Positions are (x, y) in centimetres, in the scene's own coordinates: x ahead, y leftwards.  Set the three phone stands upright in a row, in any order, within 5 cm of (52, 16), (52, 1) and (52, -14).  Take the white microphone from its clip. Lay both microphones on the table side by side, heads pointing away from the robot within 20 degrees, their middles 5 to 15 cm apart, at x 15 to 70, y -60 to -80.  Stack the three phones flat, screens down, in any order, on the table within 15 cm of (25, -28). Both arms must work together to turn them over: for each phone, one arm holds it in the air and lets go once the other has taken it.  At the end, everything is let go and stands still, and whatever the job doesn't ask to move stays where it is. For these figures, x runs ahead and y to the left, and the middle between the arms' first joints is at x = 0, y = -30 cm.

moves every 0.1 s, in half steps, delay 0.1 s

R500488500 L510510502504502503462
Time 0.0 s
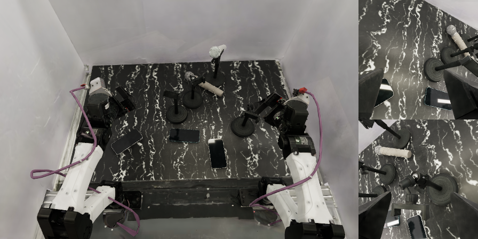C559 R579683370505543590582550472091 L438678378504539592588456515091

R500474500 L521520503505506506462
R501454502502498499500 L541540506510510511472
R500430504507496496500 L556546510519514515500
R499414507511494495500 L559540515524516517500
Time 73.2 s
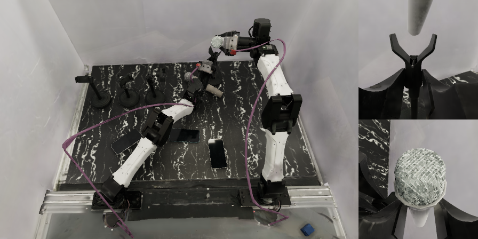C559 R534661445407515535507418556038 L536693452539457581590499456025

R498494496 L507498496
R498494496 L504498500
R499494498
R499494498
R499494498
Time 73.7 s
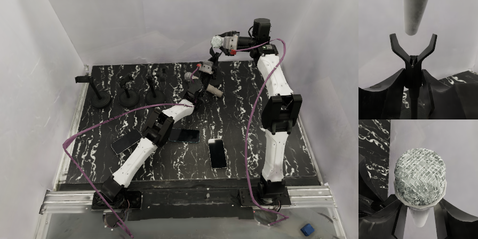C559 R534661445407515534507418556038 L537693451540457581589499455025

R499494498
R499494498
R499494498
R502494499
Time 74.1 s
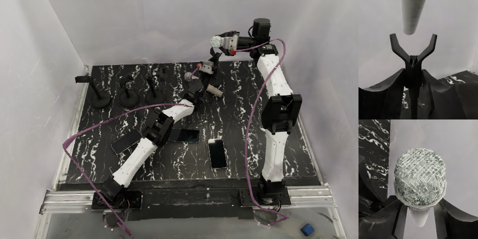C559 R534661445407515534507417556038 L538693451541457580589498454025

R502496499
R502494499 L496500502
R502496499 L496498502
R513494500498504501490 L496492502
R527494500494508501490 L496486502
R556492501487518500490 L496488502500498500540
R583488501478526500490 L496488502500498500540
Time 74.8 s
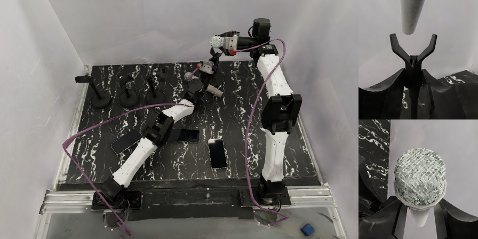C559 R534661444407516534507418556038 L538693451541457580589498454027

R589486500475528499490 L496488502500498500540
R606484497472536498490 L494484501503496501523
R609484490470540497490 L487470500509496496520
R583490488472532498490 L481464503511494495512
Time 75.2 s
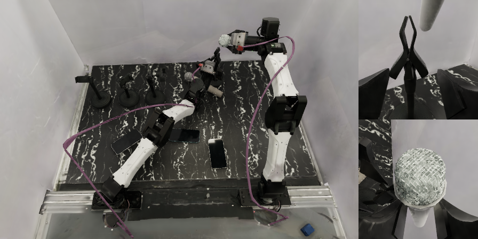C559 R546661445412521543514424564038 L540696451543462582588498452084

R572504478468536498490 L479464504511494495500
R564518471465540497490 L479464504511494495500
R563534460458546496490 L477472494509494496500
R566542454456548497490 L476484483507496496500
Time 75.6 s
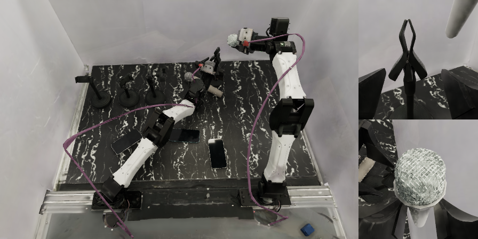C559 R554662440419529552522433571038 L540694450543459581588498452084

R569548459456550497490 L469504460
R572556464456550497490 L460500442505496497500
R563554473463542498490 L463474443510496493500
R562558472462544499490 L462454441511500495500
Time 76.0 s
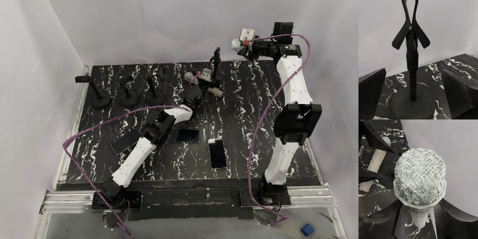C559 R560665434430539560534444576038 L535706444544465583588500453084

R565560465459546498490 L465452435510504497500
R570560456456550497490 L472462434499512512507
R573558453455552495490 L482462442495518522507
R574558447453554496490 L493462450490524529505
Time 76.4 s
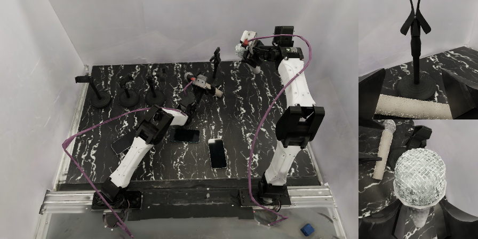C559 R566672429441551563546457578038 L529705435548469582587503450090

R574562447453556496490 L498472456486528536500
R575566445452556497490 L497494459481528543500
R574568443452556497490 L492516462477528547500
R574568443453556496490 L491534460472528552500
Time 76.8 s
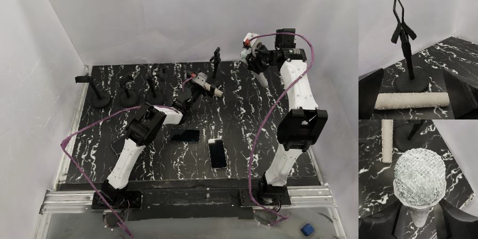C559 R573678423456564563561470573038 L529699428562481576579513440090

R574566438453556495490 L492542457470530553500
R574564437453554495490 L490544449469530554500
R574562437453554495490 L486546440468530552500
R572560438453554496490 L476554425468530552500
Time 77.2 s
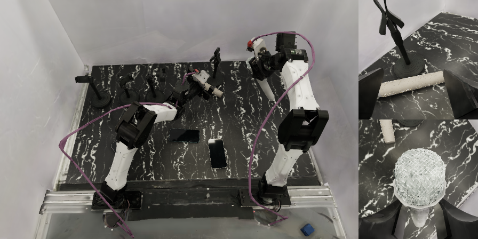C559 R581685415470576557575482564038 L528701423573504569566522428090

R569560441455554495490 L469560410469528549500
R556550455464544495490 L471556423473522540500
R554550460464542495490 L469554419475522539500
R554554460464540495490 L467552416477522538500
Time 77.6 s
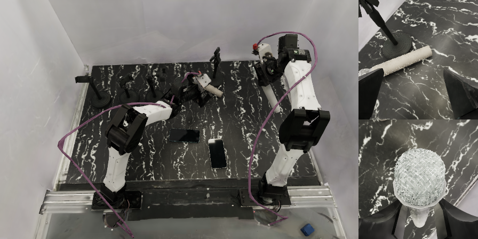C559 R587689408480585549585490552038 L524705413577525559554525419090

R552554465466538495490 L467550416478520536500
R558564464464540495490 L464546409478520536500
R561570465462542495490 L464542406478522536500
R557564472466538495490 L470542412478520533500
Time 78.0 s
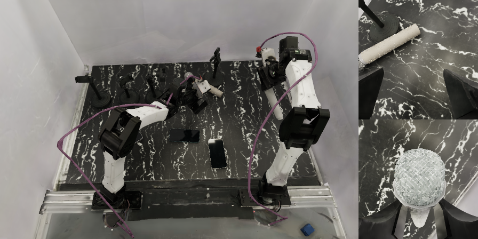C559 R592694403487591540591495541038 L519710403575542551544526414090

R561576479468538494490 L474540412477522534500
R564586484468536494490 L475540414477522534500
R566594489468536494490 L475540414475522535500
R570604492468536494490 L476532416476522532500
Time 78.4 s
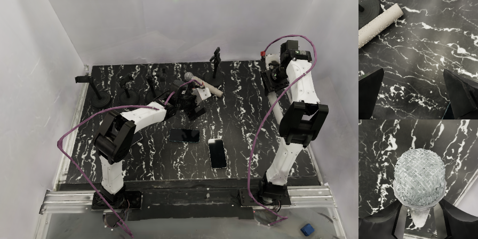C559 R598703402493595530596498529038 L515714393572557541533524409090

R568606493468534494490 L478522419478522531500
R569602495470534495490 L480512423479522530500
R556576497477528494490 L486502440485518523500
R555576495479528493490 L482502437485518523500
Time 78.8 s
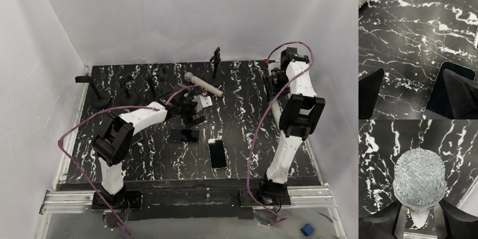C559 R605716403496598519598501517038 L512718384565570529522520404090

R556580492477528494490 L478506433482520527500
R556584492477528494490 L477506431480520528500
R551588490477524494490 L474508421478522533500
R542582481479520493490 L471512419478522536500
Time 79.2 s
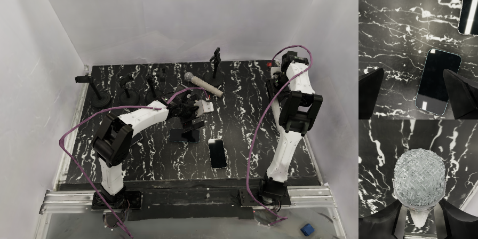C559 R610726404498599512600501509038 L510719377560578519512515402090

R532562484483516493490 L468514422479520535500
R525548488488514495490 L467516429480516532500
R523542488490512494490 L466518441482514531500
R522542487491510496490 L468518449483512529500
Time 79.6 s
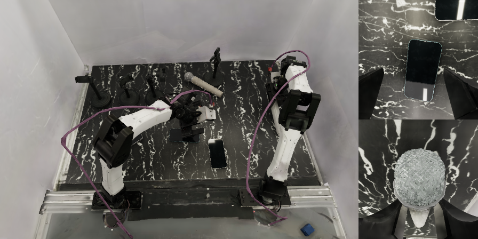C559 R612731404498600509600501506038 L508720369551586509502509400090

R522542485490510494490 L473516455486510525500
R520544481488510495490 L475520459487508522500
R520546477487510495490 L476522461486508521500
R518548473485510496490 L478522464486506521500
